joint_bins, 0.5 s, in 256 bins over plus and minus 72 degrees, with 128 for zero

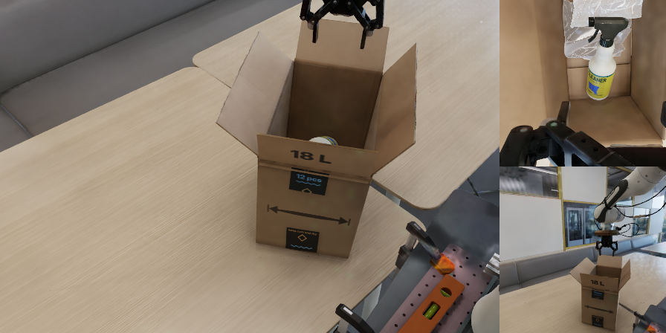R joints -26 4 5 -120 2 120 43, 499 -192 386, -7 6 -100, 91 42 -4, 84. Camera 78 534 877, 47 -53 -71, -75 -67 0

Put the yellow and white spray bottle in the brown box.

128 128 128 128 128 128 128 255
